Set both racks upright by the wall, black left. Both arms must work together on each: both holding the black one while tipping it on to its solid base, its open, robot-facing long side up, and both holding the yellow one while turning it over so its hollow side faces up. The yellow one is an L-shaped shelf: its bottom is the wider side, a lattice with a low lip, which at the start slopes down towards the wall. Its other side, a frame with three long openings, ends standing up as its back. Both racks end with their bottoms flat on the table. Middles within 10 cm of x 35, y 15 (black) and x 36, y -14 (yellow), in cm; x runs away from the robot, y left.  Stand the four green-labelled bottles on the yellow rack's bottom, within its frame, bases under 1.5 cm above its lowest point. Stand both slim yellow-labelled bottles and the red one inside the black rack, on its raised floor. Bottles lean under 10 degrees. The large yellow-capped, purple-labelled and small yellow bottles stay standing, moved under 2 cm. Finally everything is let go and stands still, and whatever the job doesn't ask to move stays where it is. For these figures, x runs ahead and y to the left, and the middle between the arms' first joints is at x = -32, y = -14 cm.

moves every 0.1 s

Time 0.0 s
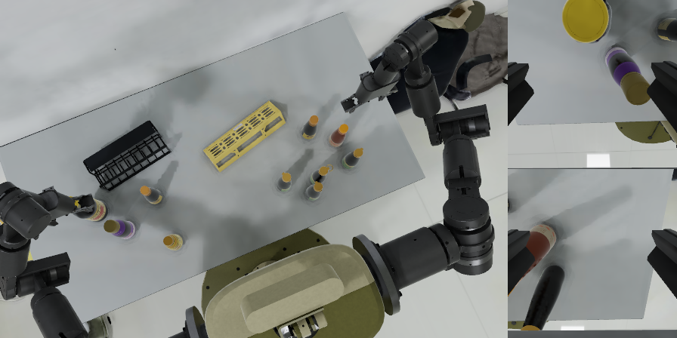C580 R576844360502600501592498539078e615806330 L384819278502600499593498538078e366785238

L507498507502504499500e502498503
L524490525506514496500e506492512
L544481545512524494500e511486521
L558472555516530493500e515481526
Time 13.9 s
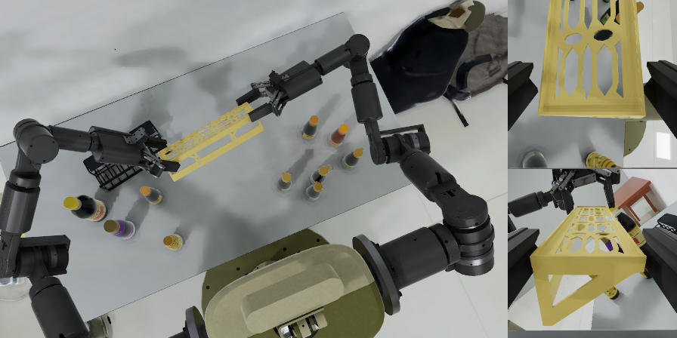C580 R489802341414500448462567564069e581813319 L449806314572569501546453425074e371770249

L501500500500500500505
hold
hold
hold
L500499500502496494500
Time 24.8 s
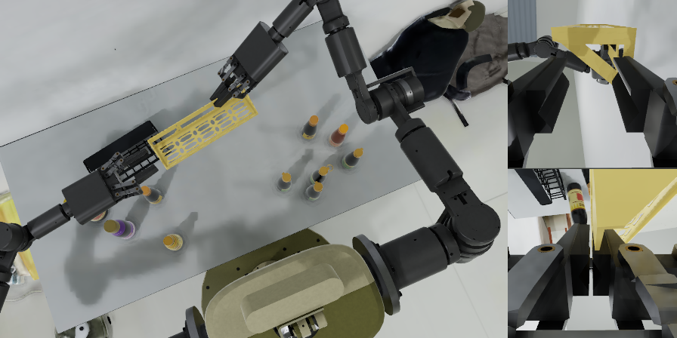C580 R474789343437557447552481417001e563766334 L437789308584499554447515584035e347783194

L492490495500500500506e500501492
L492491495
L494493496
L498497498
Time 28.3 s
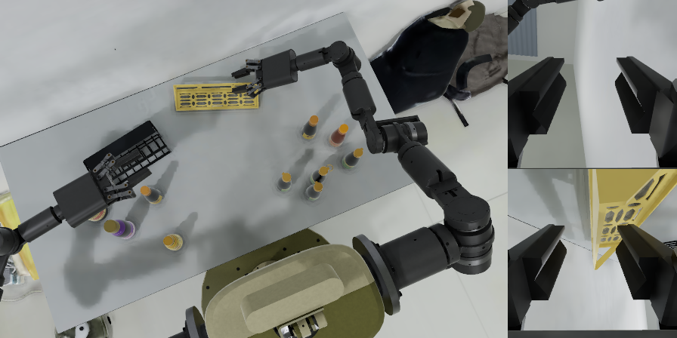C580 R482868384417556494504495400038e577806324 L434786306584499554447514584038e347782191

hold
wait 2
R502494500
R504488500
R505487500
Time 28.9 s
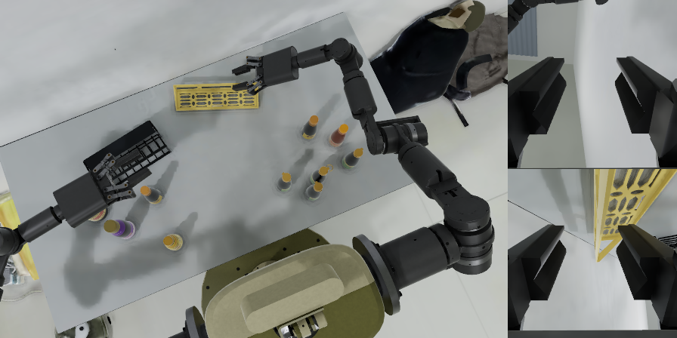C580 R483864386417556495503496400039e577807324 L434786306584499554447514584038e347782191

R505487500
R505487500
R505487501
R505487501
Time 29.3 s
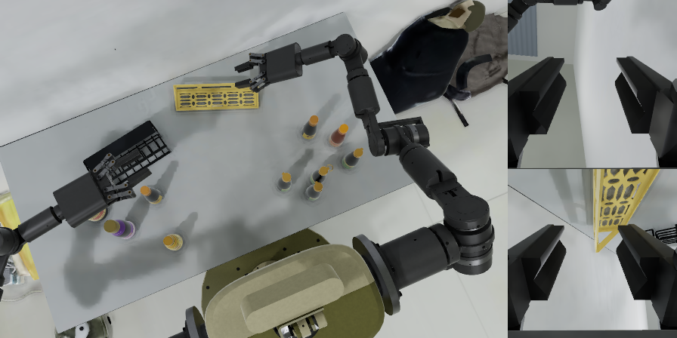C580 R485858386417556495503496400039e579808323 L434786306584499554447514584038e347782191

R503493500
hold
hold
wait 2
L501500499500501501500e500501501
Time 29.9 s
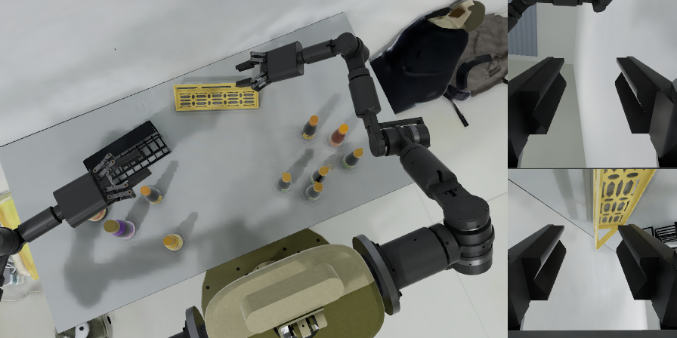C580 R485857386417556495503496400039e579808323 L434786306585499553447515584038e347782192

L506502495502503503500e501502503
L514505490506506506500e502504507
L520509485508510509500e503507511
L523513481510513512500e504509515
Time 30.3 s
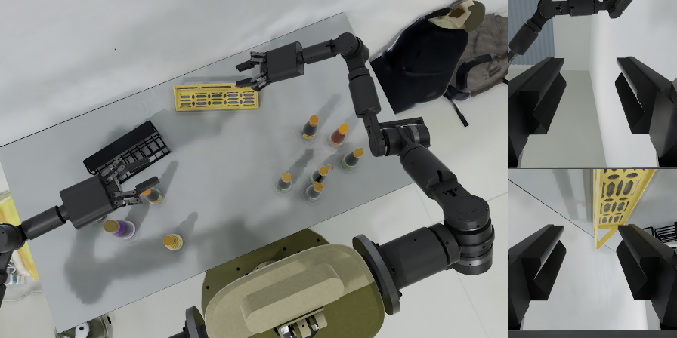C580 R485857386417556495503496400039e579808323 L442789300591505541459499591038e348785196

L524518478512515515500e505509518
L523525476513517518500e506509520
L520531476515518520500e507510523
L514536479515518522500e508509525
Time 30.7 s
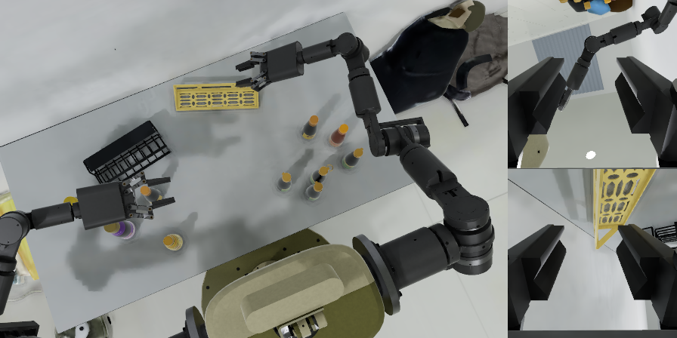C580 R485857386417556495503496400039e579808323 L450800290595522522483474595038e351788204

L507541483515518524500e510508528
L499544488515518526500e511507530
L490544495514517527500e512505532
L481542502514516528500e513503533
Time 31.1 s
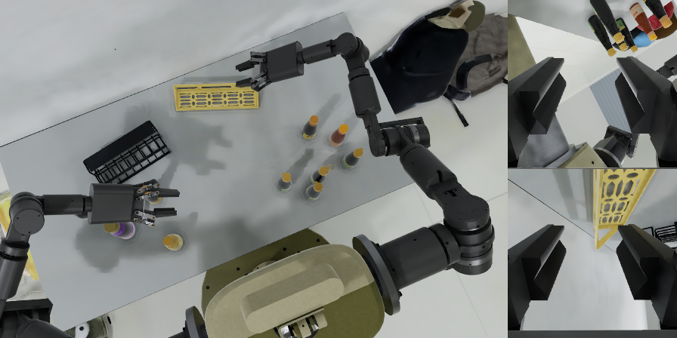C580 R485857386417556495503496400039e579808323 L447821286581558506527454584038e356791217

L473537509513515529500e514501533
L467531515512513528500e515499533
L462523520511510527500e515497530
L460515523510508526500e515496529
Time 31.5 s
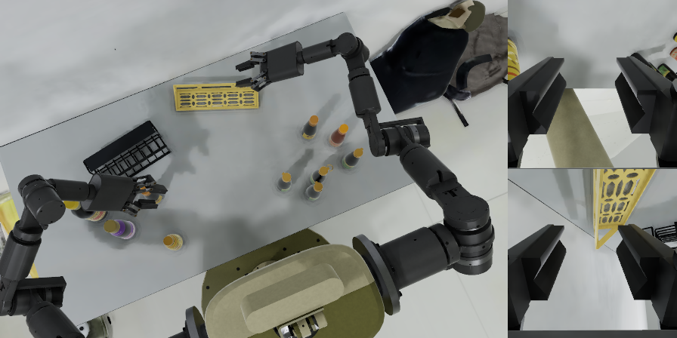C580 R485857386417556495503496400039e579808323 L434831292557582505556457571038e362790229

L460507525509506525500e515494527
L462501524507504523500e514494525
L465496522506502520500e513494521
L470492519506501516500e511495517
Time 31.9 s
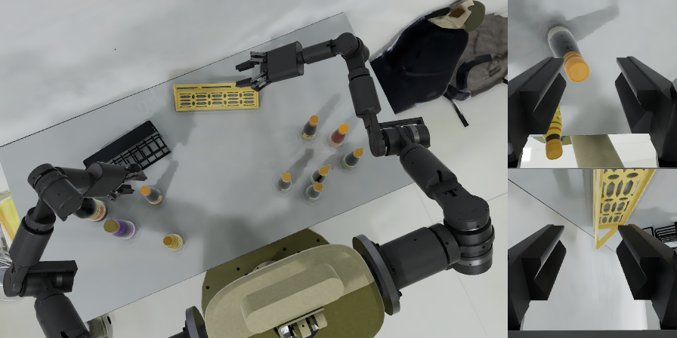C580 R485857386417556495503496400039e579808323 L418832301530595512571470563038e368788238

L476491515504501513500e509496513
L482492510503500509500e507496510
L490495506502499505500e504498505
L496498503e502499502
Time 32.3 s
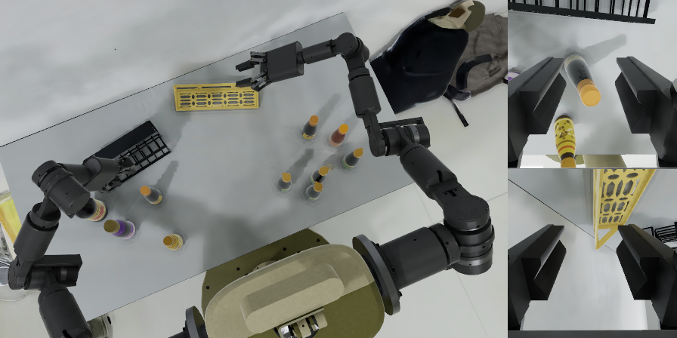C580 R485857386417556495503496400039e579808323 L412829305519597516575475561038e371787242

L498499501
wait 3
L497504501500501503500e503502503
L490517499499506510500e510508506
L482528496497510518500e519516510
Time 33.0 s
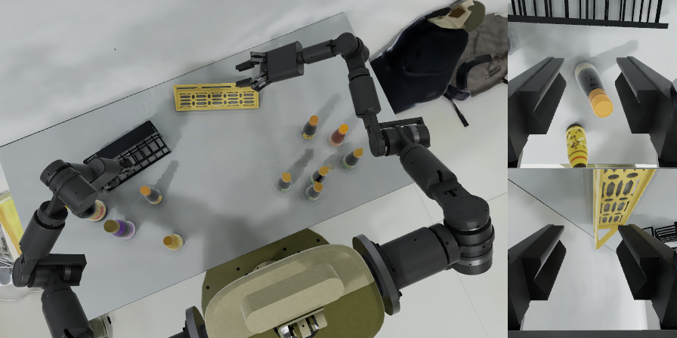C580 R485857386417556495503496400039e579808323 L409834305509599514581485557038e373789244

L479530494496512522500e525520512
L481524494496513522500e526520511
L485515495497511519500e524517509
L492507497498506512500e516511505
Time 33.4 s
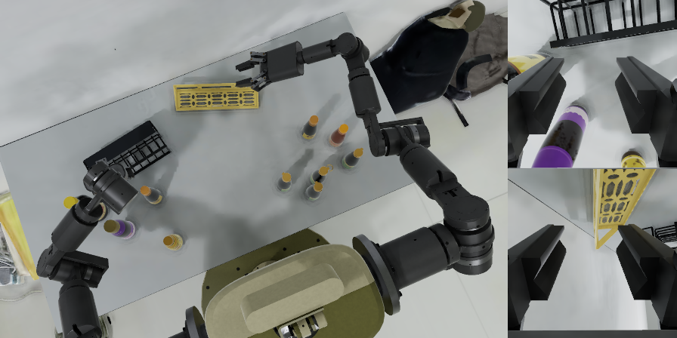C580 R485857386417556495503496400039e579808323 L401843302482598510590512542038e382796247

L498503499499502504500e507504502
hold
hold
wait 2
L500506500
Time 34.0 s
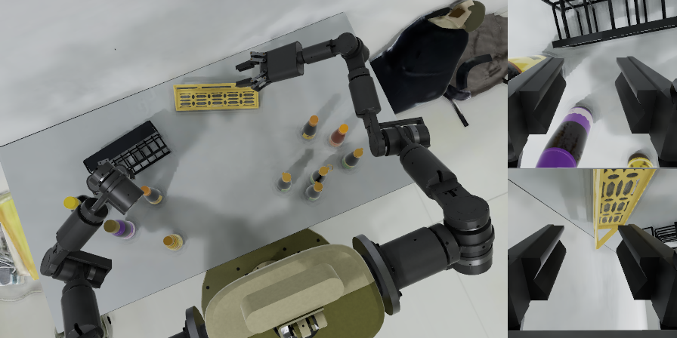C580 R485857386417556495503496400039e579808323 L401844302480598510590514541038e384798247

L500512500
L500514500
L500514500
L500514499
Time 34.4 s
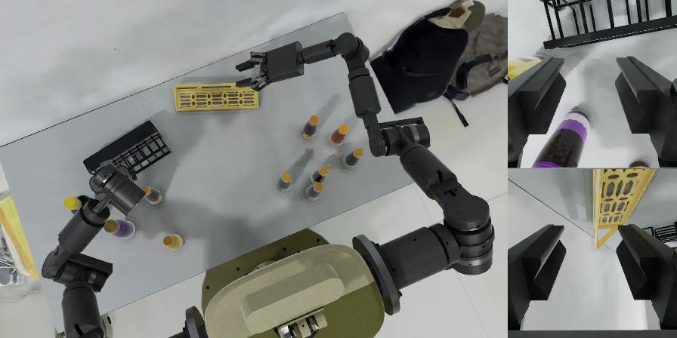C580 R485857386417556495503496400039e579808323 L401849303481598510590514541038e384800246

L499514499e505513494
L499511500e507512495
L501511500
L501513500
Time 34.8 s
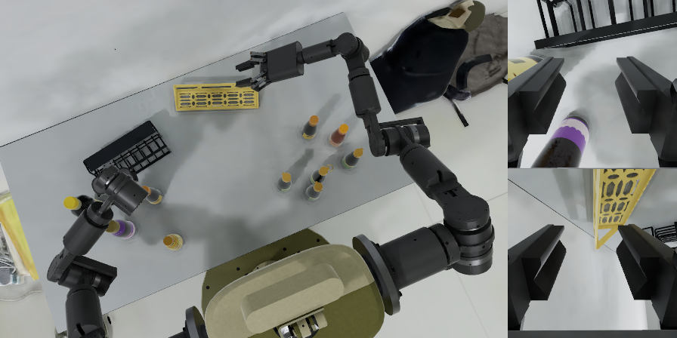C580 R485857386417556495503496400039e579808323 L401854302480598510590514541038e385804243

L500515499
L499515499
L500514500
L500514500e507511494
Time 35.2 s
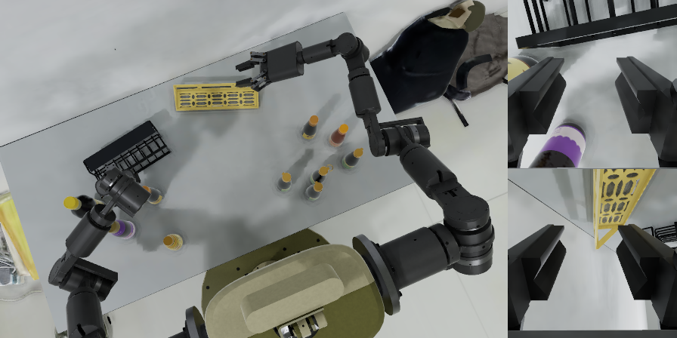C580 R485857386417556495503496400039e579808323 L401860302480598510590514541038e385807241

L500511500e507511495
L496505504500501500500
L491501508500504500500
L490500510501504500500
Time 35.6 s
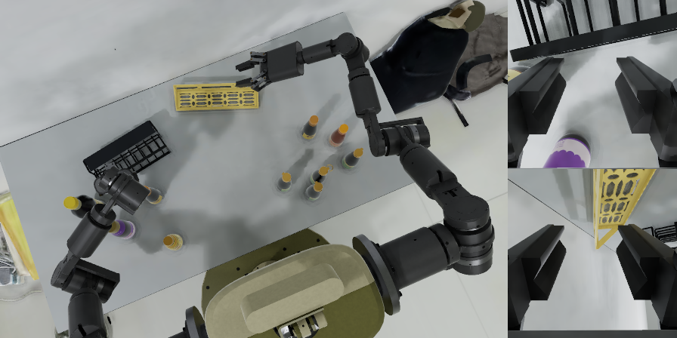C580 R485857386417556495503496400039e579808323 L399863304480597511591515538038e386808240

L490500510501504500500
L490499510500505500500
L489499510500505500500
L491500509500504500500
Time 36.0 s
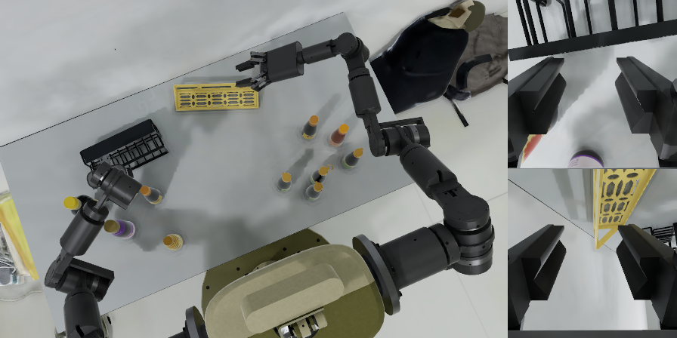C580 R485857386417556495503496400039e579808323 L395863309481597512594514531038e383806240

L491500509500505500500
L491500510500506500500
L490499510500507500500e497496501
L490499511500507500500
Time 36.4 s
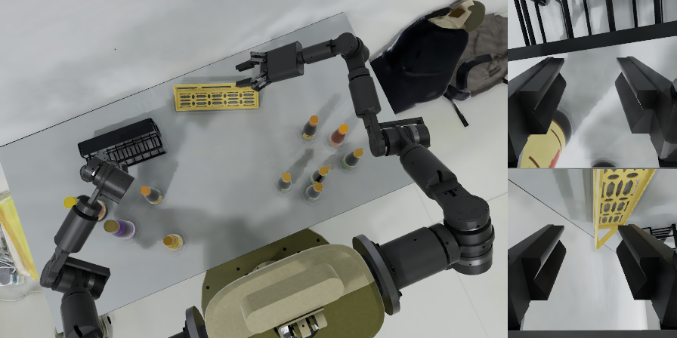C580 R485857386417556495503496400039e579808323 L391863313482597514597515521038e381803241

L492500509500505500500
L493500509501505500500
L492500510500506500500
L491500512500507500500
